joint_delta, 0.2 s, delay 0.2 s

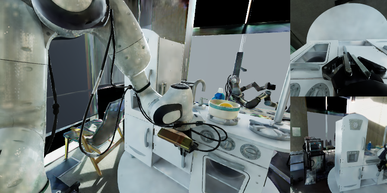R joints -27 7 -2 -139 12 162 -26, 490 -270 295, 27 -7 -96, 24 97 -1, 13. Camera -84 -362 699, 85 46 -24, 48 -87 3

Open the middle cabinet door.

R534419472424359417841487
